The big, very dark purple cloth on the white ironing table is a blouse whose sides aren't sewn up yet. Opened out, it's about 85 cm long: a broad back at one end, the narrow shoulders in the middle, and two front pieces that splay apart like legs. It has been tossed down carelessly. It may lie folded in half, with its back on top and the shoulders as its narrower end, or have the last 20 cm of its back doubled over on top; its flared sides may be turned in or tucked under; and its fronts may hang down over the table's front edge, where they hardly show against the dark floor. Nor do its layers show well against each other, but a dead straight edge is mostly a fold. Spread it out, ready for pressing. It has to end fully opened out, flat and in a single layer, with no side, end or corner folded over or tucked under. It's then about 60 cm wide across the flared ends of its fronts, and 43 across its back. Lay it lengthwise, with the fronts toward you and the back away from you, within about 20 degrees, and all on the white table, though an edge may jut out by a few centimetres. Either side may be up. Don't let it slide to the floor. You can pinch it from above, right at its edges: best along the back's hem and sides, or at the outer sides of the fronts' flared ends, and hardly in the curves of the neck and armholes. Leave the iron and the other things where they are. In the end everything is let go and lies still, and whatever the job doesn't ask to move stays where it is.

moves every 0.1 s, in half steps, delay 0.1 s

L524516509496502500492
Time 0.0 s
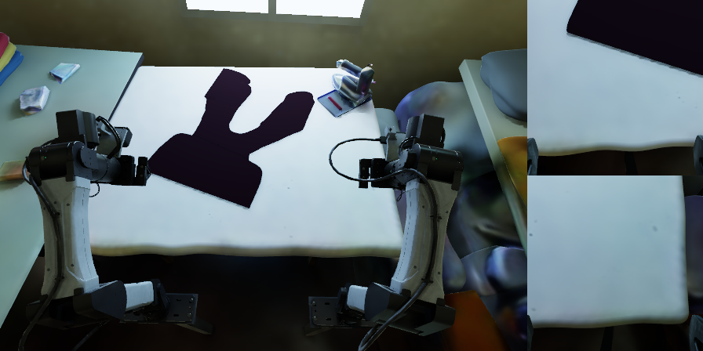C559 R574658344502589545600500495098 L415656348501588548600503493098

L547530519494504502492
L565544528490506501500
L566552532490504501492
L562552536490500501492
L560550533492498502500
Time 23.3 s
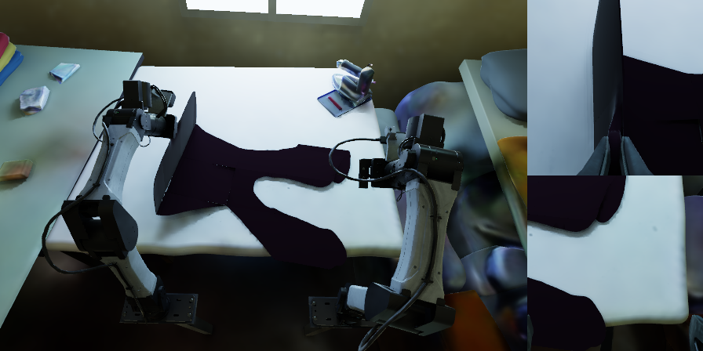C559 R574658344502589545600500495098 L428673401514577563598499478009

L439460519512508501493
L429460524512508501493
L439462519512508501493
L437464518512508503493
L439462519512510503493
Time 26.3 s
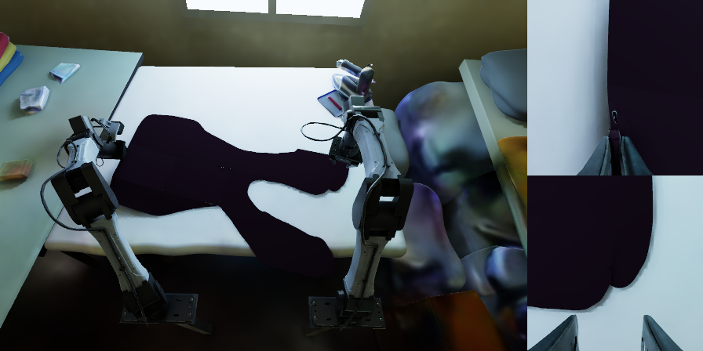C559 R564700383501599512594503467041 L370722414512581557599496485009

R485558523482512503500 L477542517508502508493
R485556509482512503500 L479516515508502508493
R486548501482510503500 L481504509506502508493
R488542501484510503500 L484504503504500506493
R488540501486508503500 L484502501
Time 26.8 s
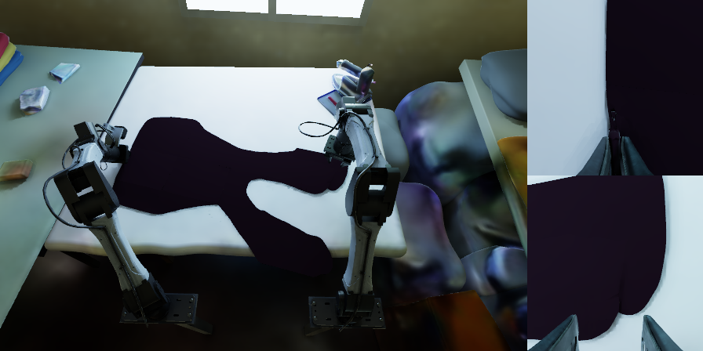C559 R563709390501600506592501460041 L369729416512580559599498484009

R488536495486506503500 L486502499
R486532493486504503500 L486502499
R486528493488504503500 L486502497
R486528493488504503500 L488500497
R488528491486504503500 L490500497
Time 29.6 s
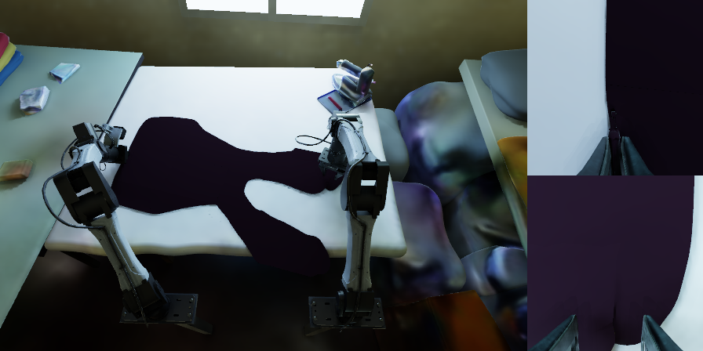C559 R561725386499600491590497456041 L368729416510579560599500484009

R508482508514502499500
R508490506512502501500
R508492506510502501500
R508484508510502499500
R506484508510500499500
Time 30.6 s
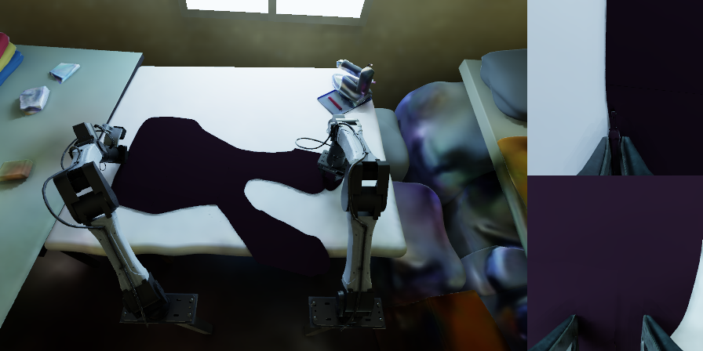C559 R561729386499600493589498455041 L368729416510579560599500484009

R506500504508500498500
R508506504508502500500
R508510504506502500500
R508508504506502500500
R500500500500500500500
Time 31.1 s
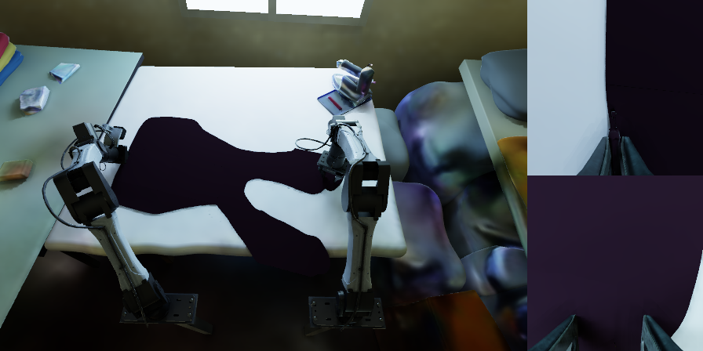C559 R561729386499600494589498455041 L368729416510579560599500484009

hold
hold
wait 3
R504504500
R502506500
R502506500500500500460 L500500500500500500517
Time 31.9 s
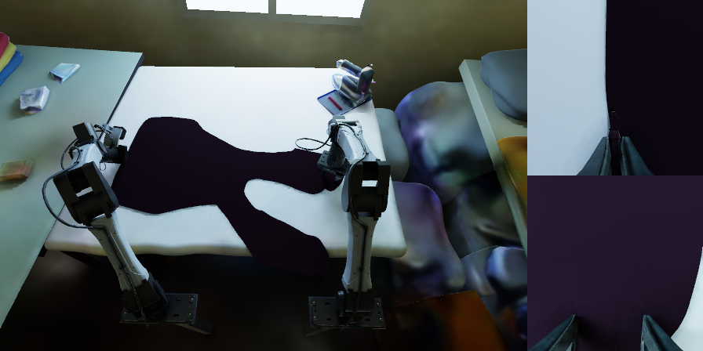C559 R561729386499600494589498455041 L368729416510579560599500484009

R500506500500500500460 L500500500500500500517
R502506498500500498482 L500498500500500500513
R500506498500496500491
R500506498500496500491
R500506498500496500491
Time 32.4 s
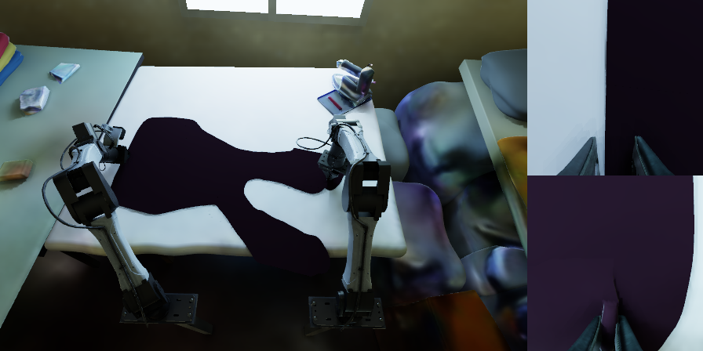C559 R561729387498600495588499453010 L367729416509580559599501485024

R509486490504502498491 L504474502500502498508
R515468483508510496491 L504448502500502498508
R521442475510520495491 L501412488500486500509
R526420469510526493492 L493378478504470502505
R527400476515532491493 L491354453504456504507
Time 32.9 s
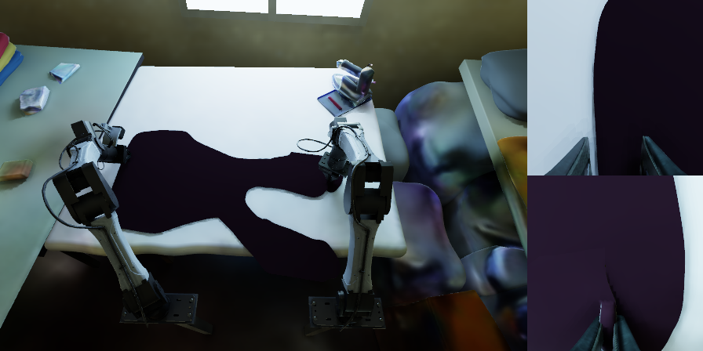C559 R561728384498600496587500451009 L368727413509583555599497487034

R527410488515530491493 L488358467512464507505
R525404487515532491493 L484350461514460509500
R519404487513532491493 L483366447512456507505
R515394485513534491493 L484376421506448504500
R511380491518534495493 L483370409508444506500
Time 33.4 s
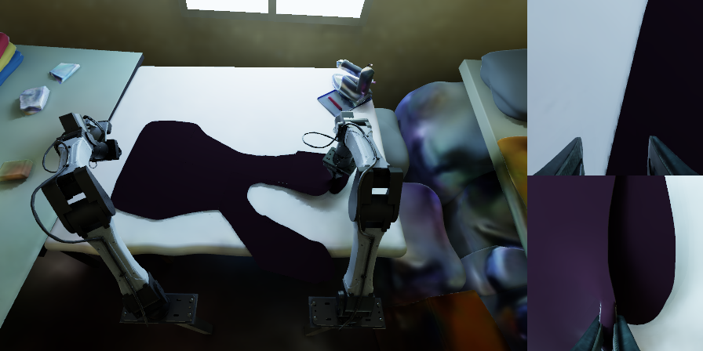C559 R563716381501600501581500441009 L367710402496585552599498511043

R506368500526532499493 L475364404510442509500
R502366506532528506493 L476392433512456509500
R498368508533524510493 L480426465512472507500
R493378512531522512493 L487458489510484505500
R493390516527520512493 L494474498508492502500
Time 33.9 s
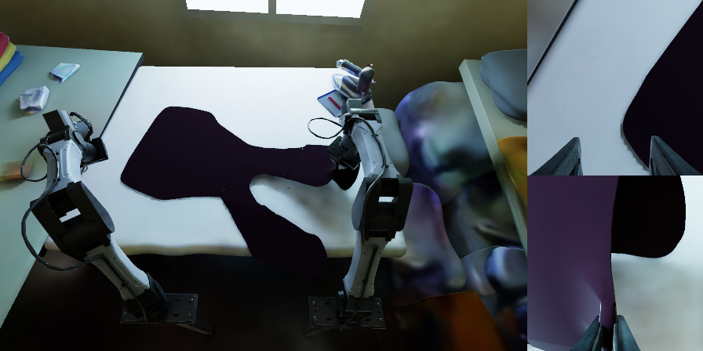C559 R563700381500599513574508433009 L364695389481585549594501535044

R493402516525518511493 L494470502510494505500
R496424508520516507493 L494468506512496505500
R498430504516514507493 L494468506512498507500
R498430504516514505493 L494466508512498507500
R498426508516514505493 L494468508510500507500
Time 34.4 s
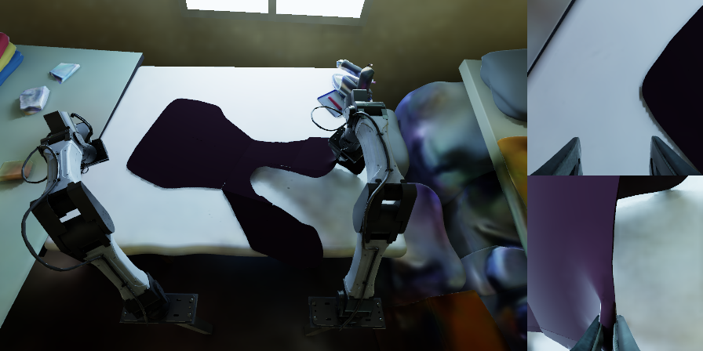C559 R561691383497598520571516431009 L365695388480585548593500538044

R498434508516514503493 L496476508508500504500
R498440506514512503493 L498490506
R498448506512512503493 L498498504
R498448506512512503493
R498452508512512503493
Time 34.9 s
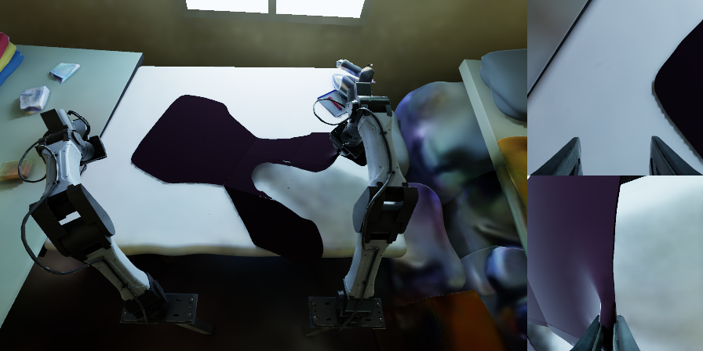C559 R561685384496597524569520430009 L364691389478583551593501538044

R498462506510510503493
R498470504508510502493
R498472504506508502493
R498472504506508502493
R498474504508508502493
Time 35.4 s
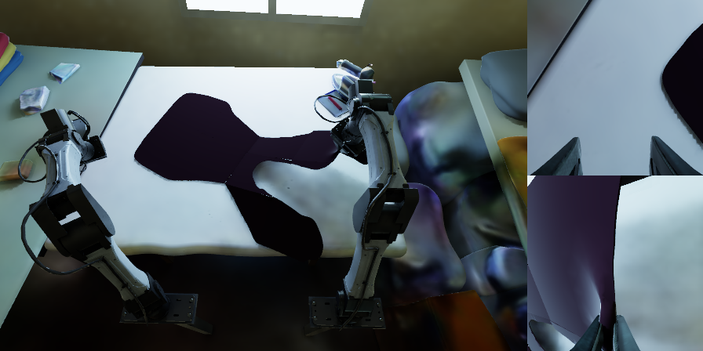C559 R561682384496597525568521429009 L364691389478583551593501538044

R498480504506508502493
R498482504506506502493
R498482504506504502493
R498486502
R498490500
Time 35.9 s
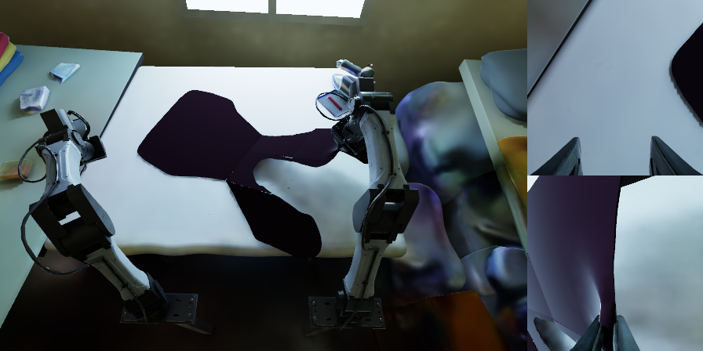C559 R561681384496596527565523428009 L364691389478583551593501538044

R500492500
R500492500
R500492500
R500492500
R500492500
R500492500
R500492500
R500494500
R500496500
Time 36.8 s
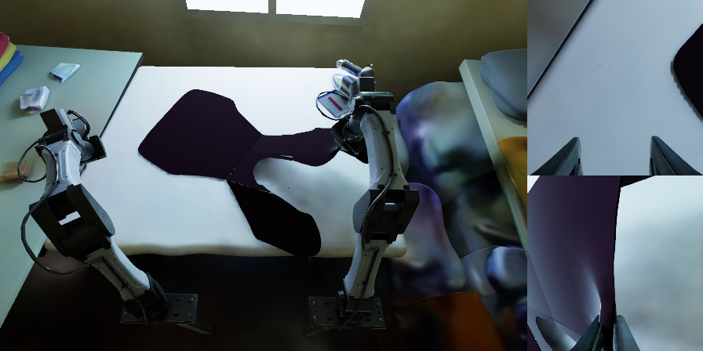C559 R561680384495596528565524428009 L364691389478583552593501538044

hold
hold
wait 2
R520520493496504500493
R543538486492508500493
R557558479486510499493
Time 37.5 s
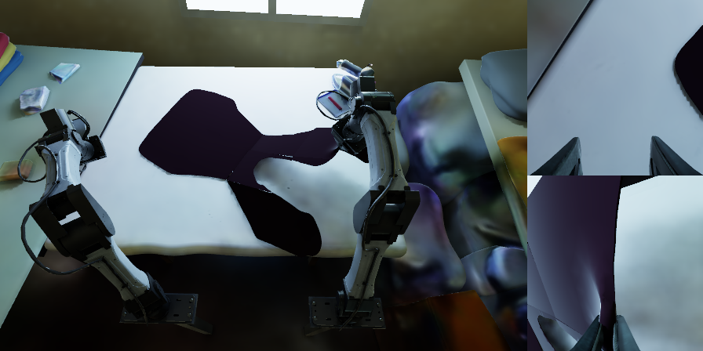C559 R561680384495596528565524428009 L364691389478583552593501538044

R567570476482512499493
R558574473480514497493
R544574470476514495493
R516562459476518493493
R497550448476524493493
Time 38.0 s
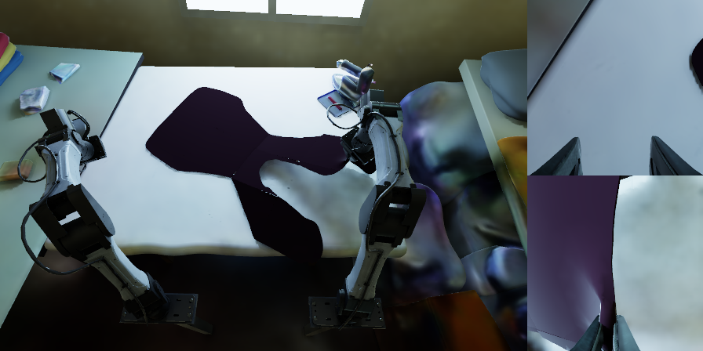C559 R570690380497598519559517421009 L364691389478583552593501538044

R482542433476530493493
R466530424478534493493
R457534419476536495493
R454538421476538495493
R456544423478540495493
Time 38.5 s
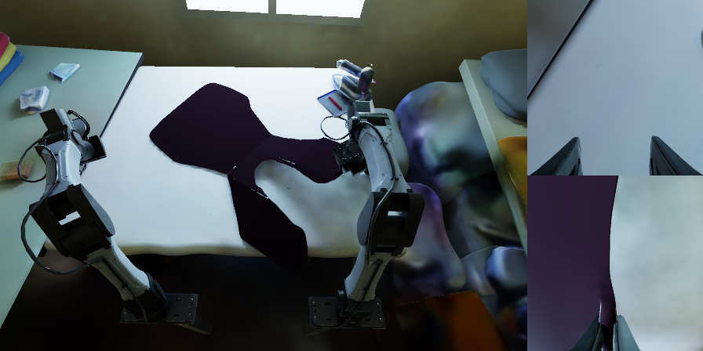C559 R563694370502599512548510413009 L364691389478583552593501538044

R456546423478542495493
R456546429480542495493
R456544437482540495493
R459544444478540493493
R463546446476538493493
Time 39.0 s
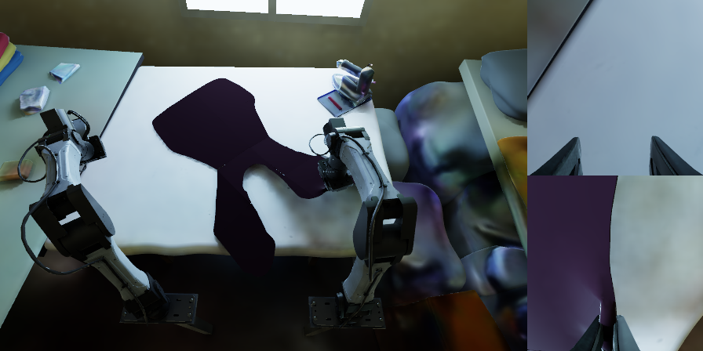C559 R551701358503600502531501405009 L364691389478583552593501538044

R467546450472536492493
R471552446466534492493
R473558446460532494493
R471564442454530495493
R471564442452528497493
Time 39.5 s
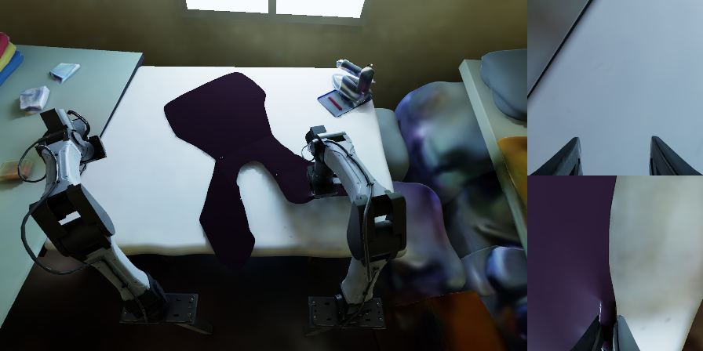C559 R542706354504600493514493401009 L364691389478583551593501538044

R469560442454528497493
R469556446454526499493
R469554448456526499493
R471556452458524502493
R473556454460524500493
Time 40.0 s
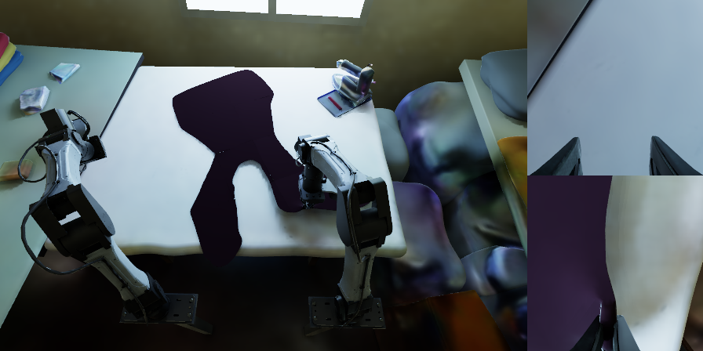C559 R535715349500597476502476403009 L364691389478583551593501538044

R476550457464522500493
R480546461474518501493
R486542467482514499493
R492540467484512499493
R496540466484510497493
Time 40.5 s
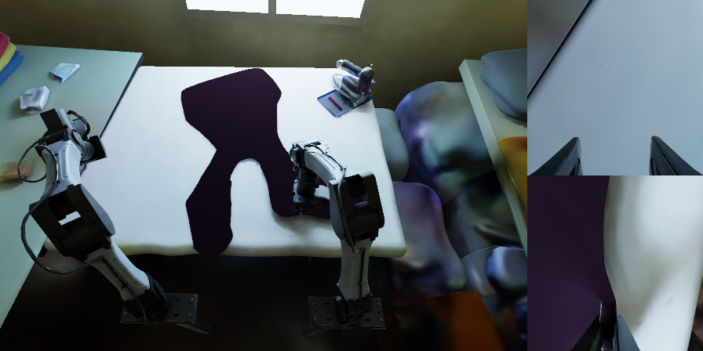C559 R531722347494595469495469405009 L364691389478583551593501538044

R498536468484510497493
R498536466484510497493
R498536466486510497493
R500534464484508495493
R502526466484506495493
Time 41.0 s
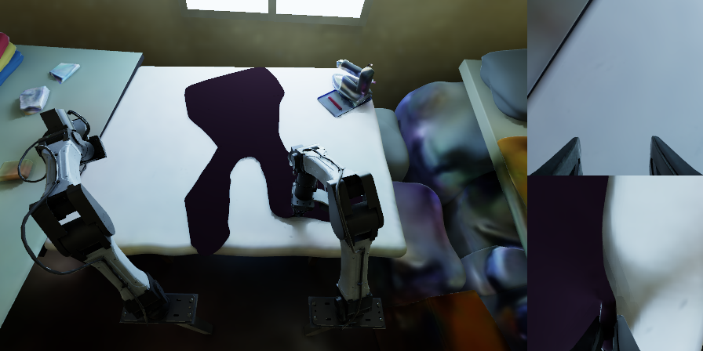C559 R529726347492595471492470405009 L364691389478583551593501538044

R504518468484506495493
R506516466482504495493
R508516464482504495493
R508516464482504495493
R508514466482504495493
